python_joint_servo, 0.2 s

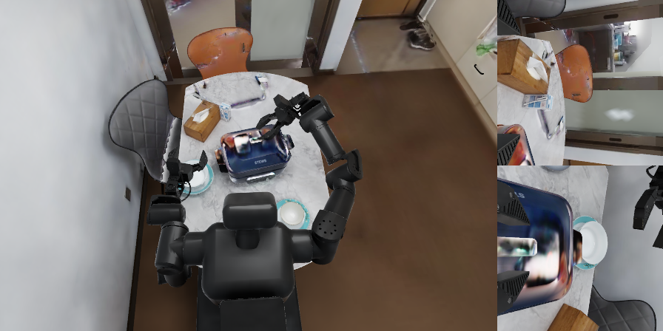R joints -72 -35 51 -70 -19 23 92, 557 -84 264, -14 71 -69, 98 20 0, 56. L joints 6 9 14 -157 13 69 -11, 480 227 273, 96 -16 -23, -17 -98 -2, 108. Camera -187 13 1293, 49 -3 -87, -4 -100 1
right.servo_j([-1.248, -0.606, 0.886, -1.223, -0.336, 0.405, 1.610])
right.gripper.move(0.056)
left.servo_j([0.107, 0.155, 0.242, -2.746, 0.227, 1.201, -0.192])
left.gripper.move(0.108)

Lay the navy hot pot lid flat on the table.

right.servo_j([-1.210, -0.607, 0.928, -1.251, -0.366, 0.386, 1.540])
